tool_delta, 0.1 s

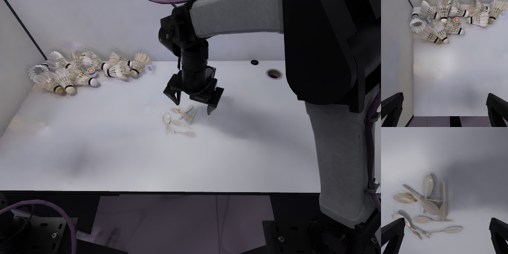R 5 440 377, -1 100 0, 93 0 -36, 90. L -398 188 330, 1 88 47, 100 1 -4, 90. Camera 495, -1 82 57, 100 1 0

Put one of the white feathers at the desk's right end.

R498501501499499500500
